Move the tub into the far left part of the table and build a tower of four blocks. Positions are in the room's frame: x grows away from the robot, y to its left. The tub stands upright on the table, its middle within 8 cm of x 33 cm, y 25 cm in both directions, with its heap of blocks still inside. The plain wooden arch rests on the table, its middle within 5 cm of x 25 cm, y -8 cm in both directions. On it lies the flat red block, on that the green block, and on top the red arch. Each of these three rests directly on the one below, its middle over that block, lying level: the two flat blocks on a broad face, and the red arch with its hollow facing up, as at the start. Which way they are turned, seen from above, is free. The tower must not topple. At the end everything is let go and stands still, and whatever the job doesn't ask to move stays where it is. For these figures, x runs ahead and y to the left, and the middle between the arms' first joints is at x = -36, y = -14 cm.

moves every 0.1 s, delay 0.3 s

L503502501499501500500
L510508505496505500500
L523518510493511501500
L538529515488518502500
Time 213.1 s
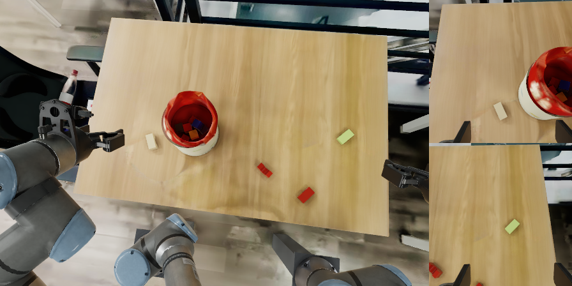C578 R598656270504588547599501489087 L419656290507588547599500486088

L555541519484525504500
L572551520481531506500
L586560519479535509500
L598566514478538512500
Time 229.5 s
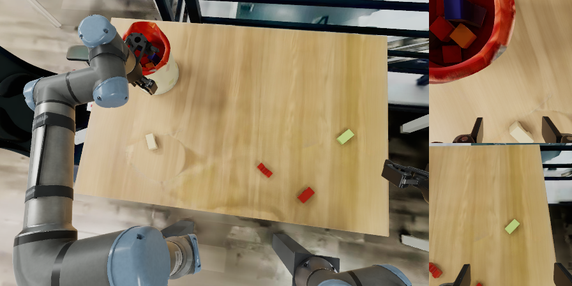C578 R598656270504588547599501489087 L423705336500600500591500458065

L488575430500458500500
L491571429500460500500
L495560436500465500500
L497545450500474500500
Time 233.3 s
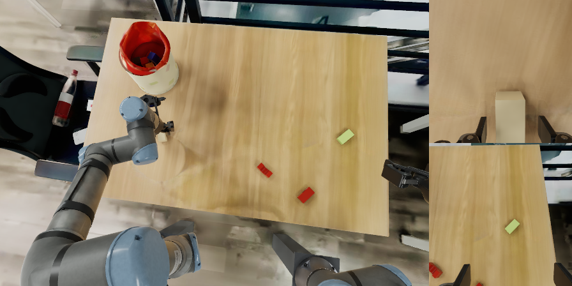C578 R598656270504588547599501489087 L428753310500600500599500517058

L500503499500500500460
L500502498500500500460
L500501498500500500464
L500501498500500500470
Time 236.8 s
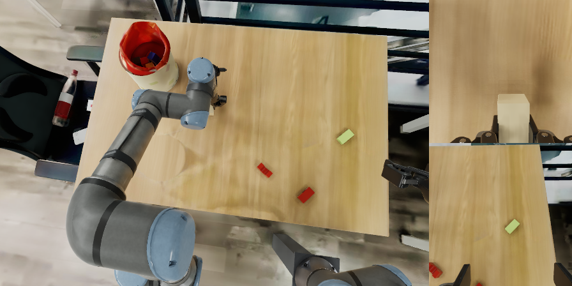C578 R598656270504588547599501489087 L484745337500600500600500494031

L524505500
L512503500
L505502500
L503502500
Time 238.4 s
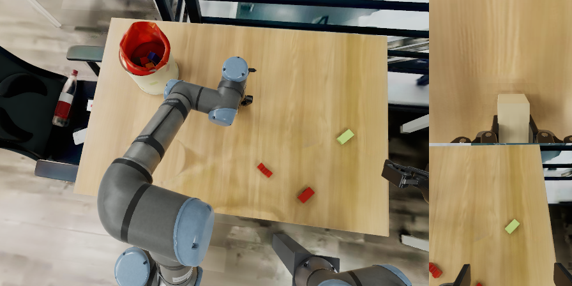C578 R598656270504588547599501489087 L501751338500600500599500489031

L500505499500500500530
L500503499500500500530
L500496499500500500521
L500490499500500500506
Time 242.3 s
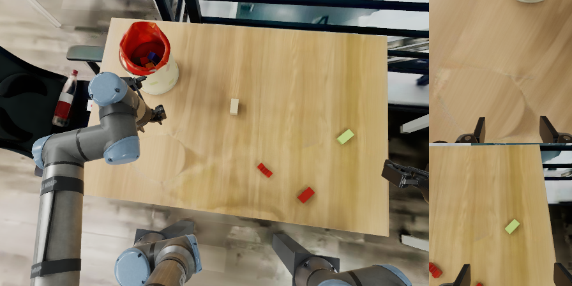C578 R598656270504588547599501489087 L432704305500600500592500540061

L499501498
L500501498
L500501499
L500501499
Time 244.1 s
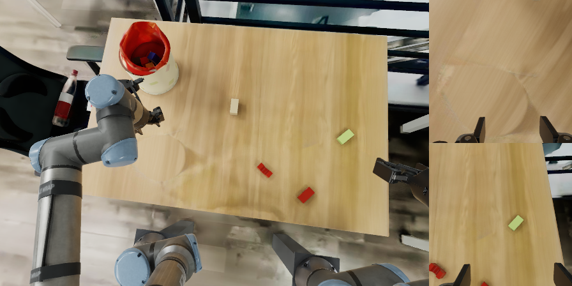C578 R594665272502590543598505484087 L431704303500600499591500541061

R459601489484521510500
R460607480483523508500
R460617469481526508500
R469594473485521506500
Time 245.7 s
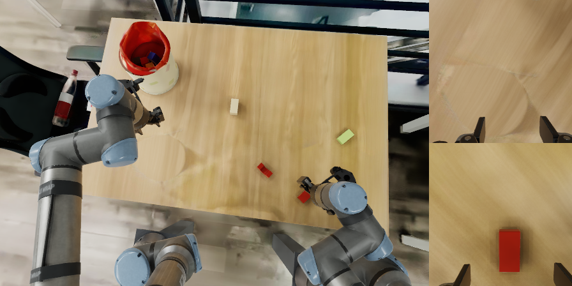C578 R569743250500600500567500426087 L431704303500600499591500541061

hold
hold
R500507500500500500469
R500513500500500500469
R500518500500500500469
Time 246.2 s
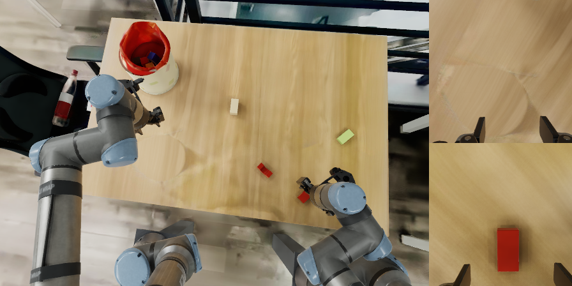C578 R569744250500600500567500426087 L431704303500600499591500541061

R500522500
R500523500500500500481
R500524500
R500519500
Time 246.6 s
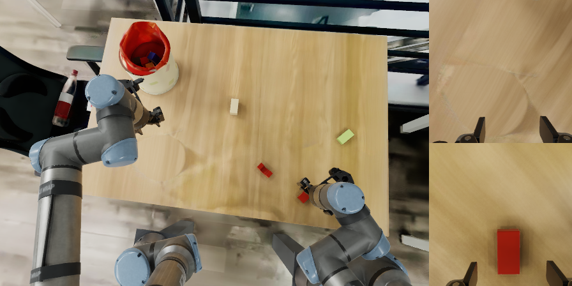C578 R569747250500600500567500426060 L431704303500600499591500541061

R500517500
R500515500
R500511500
R500508500
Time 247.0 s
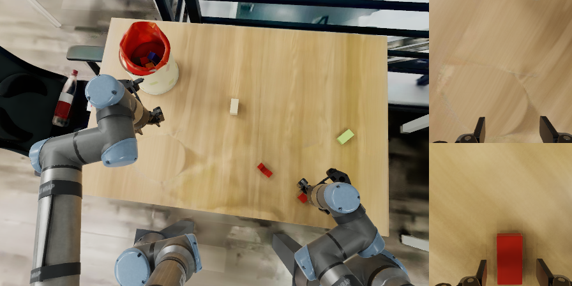C578 R569752250500600500567500426056 L431704303500600499591500541061

R500506500
R500504500
R500503500500500500460
R500502500500500500460
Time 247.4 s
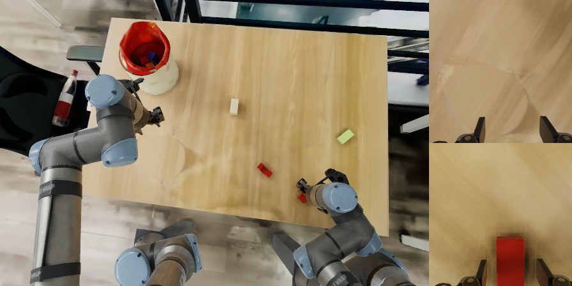C578 R569754250500600500567500426056 L431704303500600499591500541061

R500501500500500500460
hold
R500501500500500500460
R500501500500500500470
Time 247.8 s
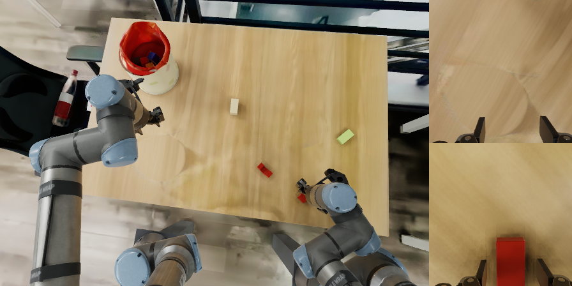C578 R569755250500600500567500426050 L431704303500600500591500541061

R500495500500500500470
R500489500500500500470
R500483499
R499478501
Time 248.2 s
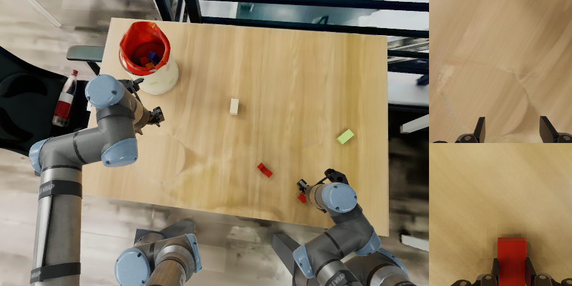C578 R569755250500600500567500426030 L431704303500600500591500541061

R499476500
R500475501
R500474500
R500476501
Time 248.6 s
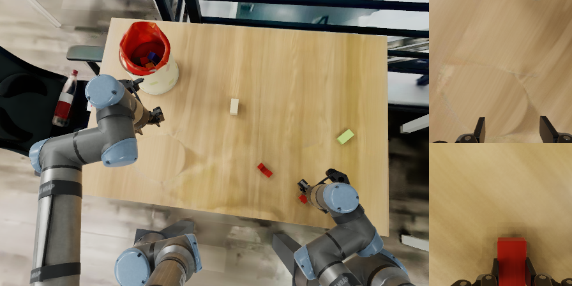C578 R569751250500600500567500426030 L431704303500600500591500541061

R500482500
R500488501
R500493500
R500496501
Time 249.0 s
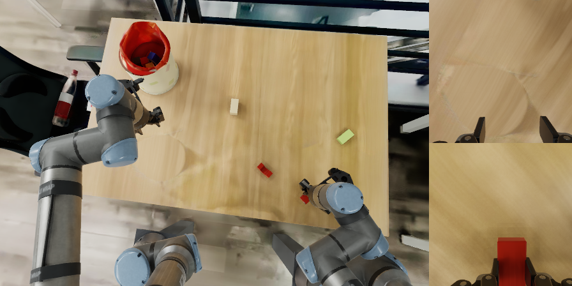C578 R569746250500600500567500426030 L431704303500600500591500541061

R500498501
hold
hold
hold
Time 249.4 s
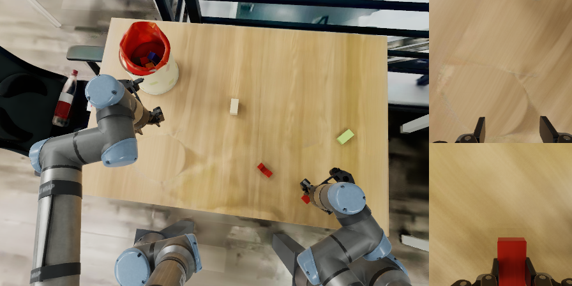C578 R569744250500600500567500426030 L431704303500600500591500541061

R498497504500499500490
R492493513500497500490
R482486527500494500490
R470478544500490500490
R457471562500486500490
R445467579500481500490
R433467594500478500490
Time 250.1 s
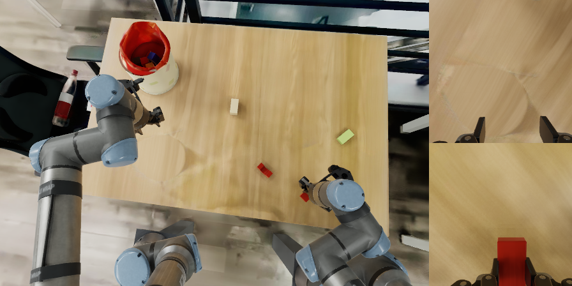C578 R567743253500600500568500427030 L431704303500600500591500541061

R424471606500475499490
R439479584500481499490
R433485589500479499490
R429492593500478500490
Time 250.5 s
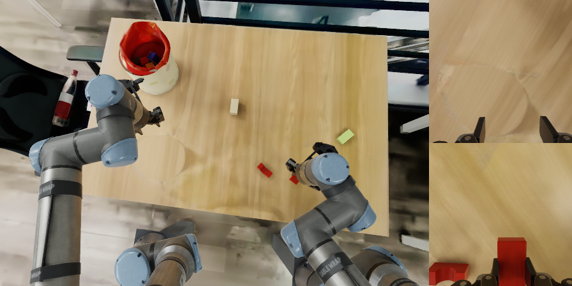C578 R553734273500600500580500439030 L431704303500600500591500541061

R420499603500476500490
R435502582500481500490
R433508583500480500490
R432515581500480500490
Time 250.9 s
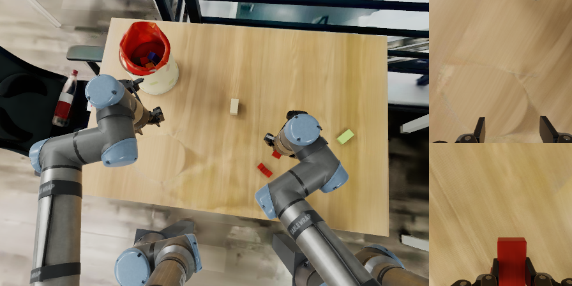C578 R538730293500600500588500452030 L431704303500600499591500541061

R430521582500479500490
R431525580500479500490
R437527571500481500490
R448526558500484500490
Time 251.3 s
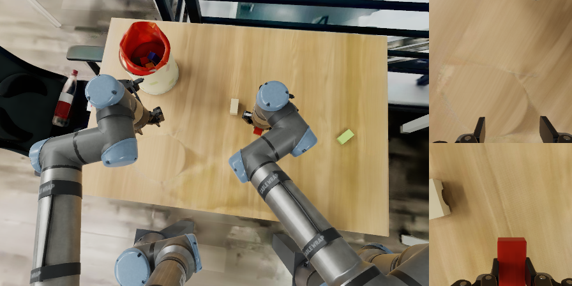C578 R522732313500600500595500468030 L431704303500600499591500541061

R461521542499488500490
R475515526499492500490
R485509515499495500490
R492506507
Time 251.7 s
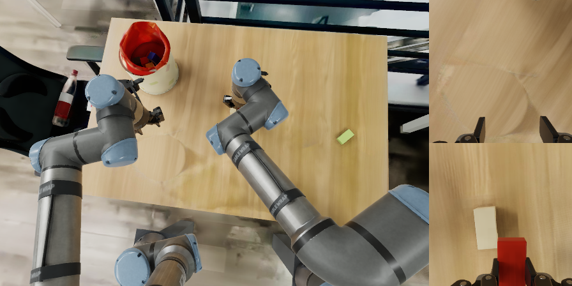C578 R505738332500600500599500485030 L431704303500600499591500541061

R496503503
R498502501
hold
hold
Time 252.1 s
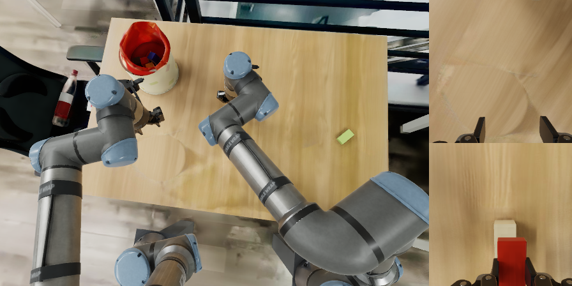C578 R502740336500600500599500489030 L431704303500600500591500541061

hold
R498506502
R498511505
R497516507
R497515507
R498515506
R500514504
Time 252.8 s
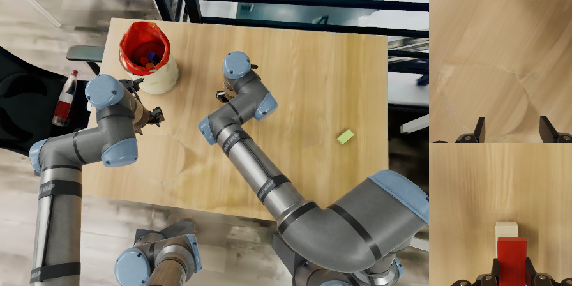C578 R501741337500600499599500489030 L431704303500600500591500541061

R500512503
R501510502
R501508501500500500530
R502506500500500500530
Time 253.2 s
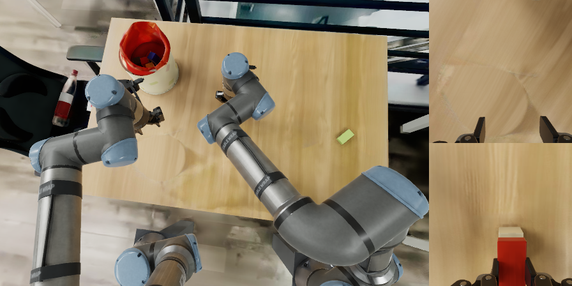C578 R500745338500600499599500490030 L431704303500600500591500541061

R502503500500500500530
R502502500500500500530
R502495500500500500527
R501489500500501500511
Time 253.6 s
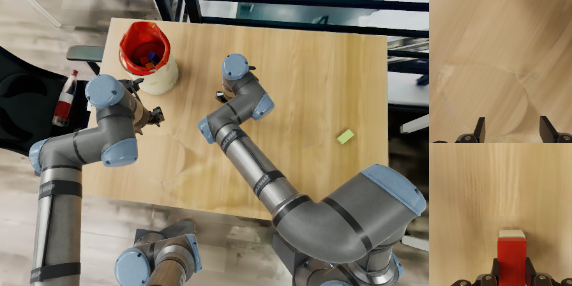C578 R500747338500600499599500490032 L431704303500600500591500541061

R501483500
R501477500
R501474501
R501473501
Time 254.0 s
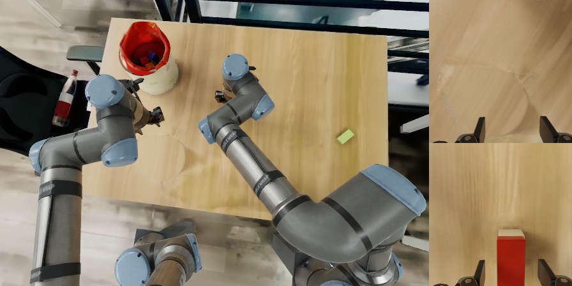C578 R501746338500600499599500490060 L431704303500600500591500541061

R501472501
R501474501
R501480501
R501486500
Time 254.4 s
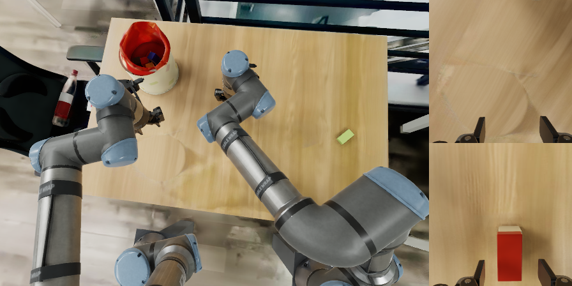C578 R501741338500600499599500489060 L431704303500600500591500541061

R501491500
R501494500
R501496501
R501497501
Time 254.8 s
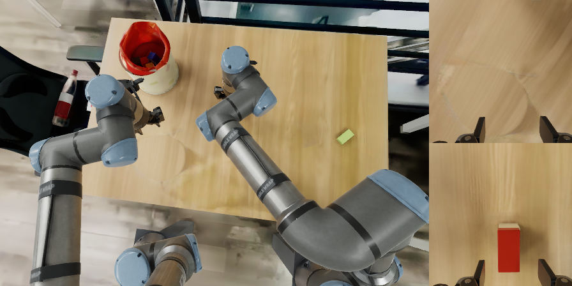C578 R501737338500600499599500489060 L431704303500600500591500541061

R501497501
R501498501
hold
hold
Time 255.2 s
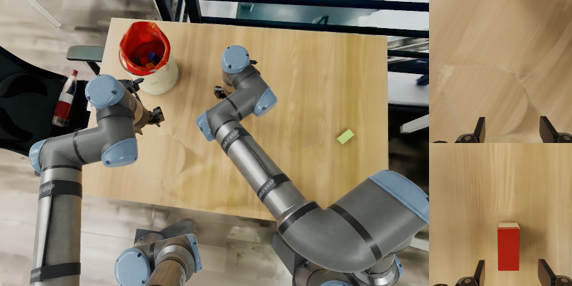C578 R501736338500600499599500489060 L431704303500600500591500541061

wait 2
R514500501500502500500
R551502504500509500500
R606506503500519499500
R664510494500530499500
R645509493500527499500
R610507491500520500500
R634510476500526500500
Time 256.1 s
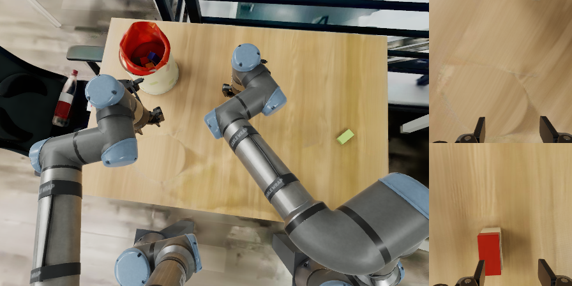C578 R512736339500600499598500482060 L431704303500600500591500541061

R601508479500519500500
R644512457500529500500
R613510463500523500500
R640513441500530500500
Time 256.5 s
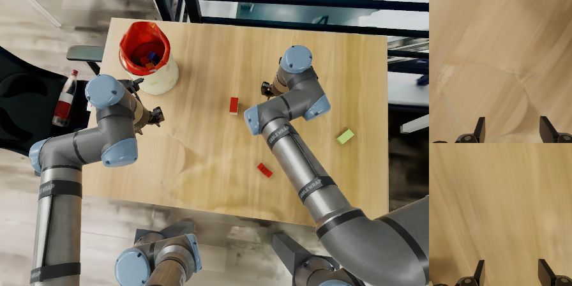C578 R545738337500600500592500462060 L431704303500600500591500541061

R605511451500523500500
R618513434500527500500
R586510448500520500500
R587511440500521500500
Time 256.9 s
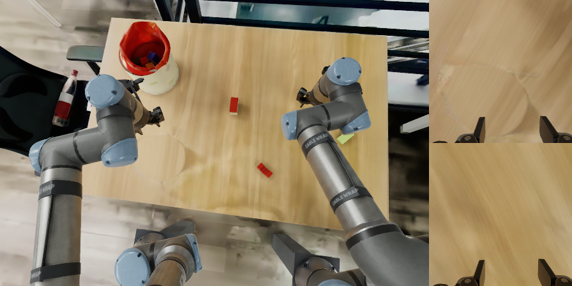C578 R576740329500600500582500443060 L431704303500600500591500541061

R571510447500518500500
R551508460500513500500
R533506473500509500500
R517504485499505500500
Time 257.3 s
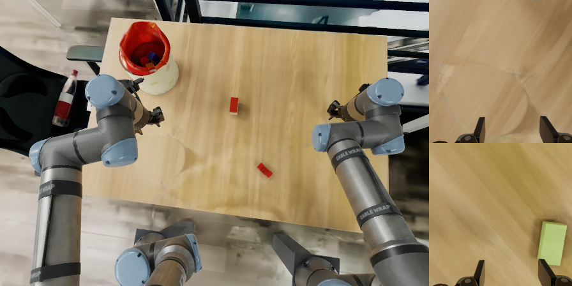C578 R600742315500600500569500428060 L431704303500600500591500541061

R508503492
R503502496
R501502497
R501501498
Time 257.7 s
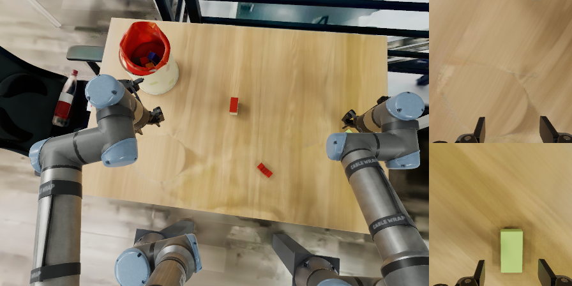C578 R610744308500600500563500422060 L431704303500600500591500541061

hold
hold
hold
hold
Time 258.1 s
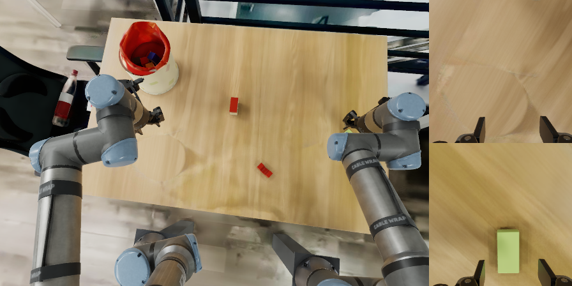C578 R610744307500600499562499422060 L431704303500600500591500541061

hold
R499507500
R499513500
R498519500
R498523499
R498525499
R497526499
R498520499
R498518499500499500493
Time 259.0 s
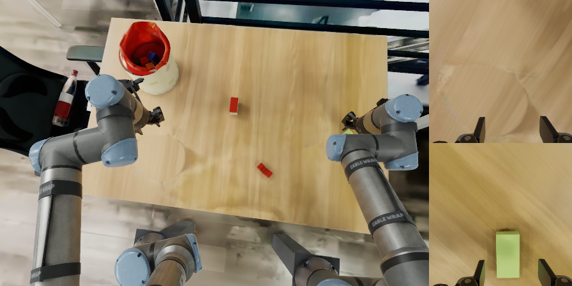C578 R610748307500600500562500422060 L431704303500600500591500541061

R498516500500499500493
R498513500500499500492
R499510500
R499508500
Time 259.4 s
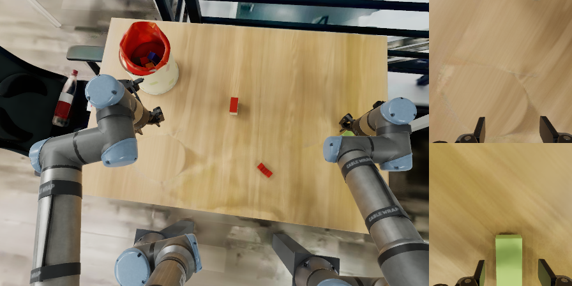C578 R610752307500600500562500422060 L431704303500600500591500541061

R499506499
R499504499500500500460
R499504499500500500460
R499503500500500500460
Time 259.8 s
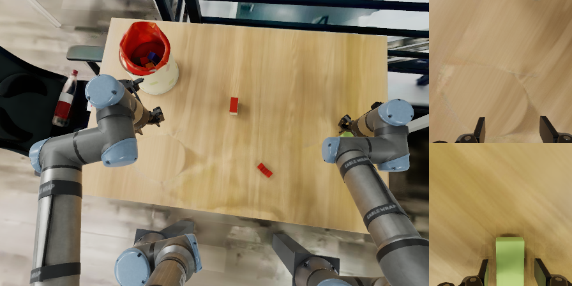C578 R610755307500600500563500422052 L431704303500600500591500541061

R499502500
R499502500500500500460
R499502500500500500470
R499496500500500500470
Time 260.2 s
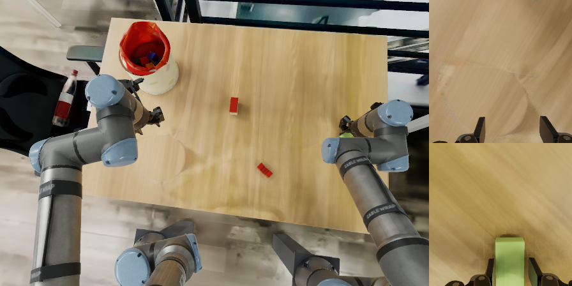C578 R610755307500600500563500422035 L431704303500600500591500541061

R499490499500500500470
R499484499
R499478500
R499476501
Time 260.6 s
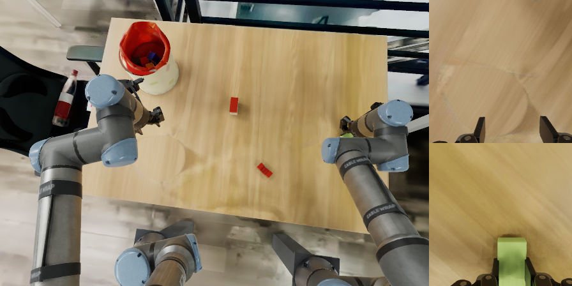C578 R610755307500600500563500422030 L431704303500600500591500541061

R499475501
R499475501
R499477501
R499483501
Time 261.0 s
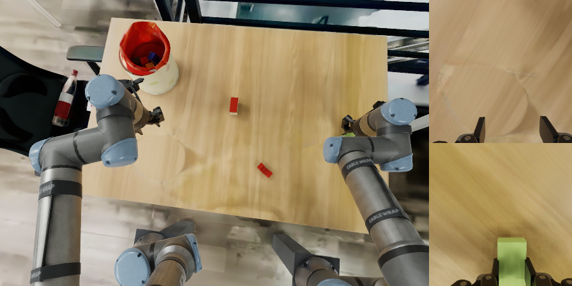C578 R610750307500600500563500422030 L431704303500600500591500541061

R499489500
R499493500
R499496500
R499498501
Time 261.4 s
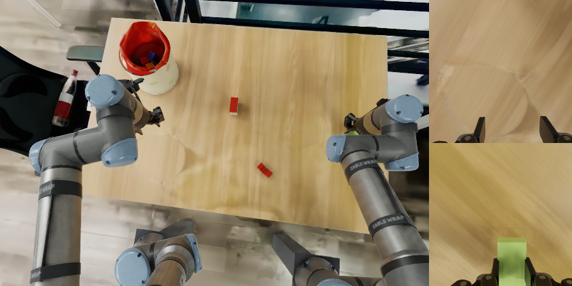C578 R610745307500600500563500422029 L431704303500600500591500541061

hold
hold
hold
R490499508500498500490
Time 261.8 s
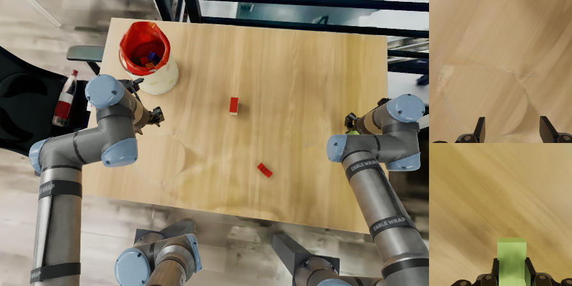C578 R610744307500600500563500422029 L431704303500600500591500541061

R463496528500491500490
R422492554500481500490
R372488577499469500490
R385490567499473500490
R411493548499479500490
R381492550500474500490
R339490551500467500490
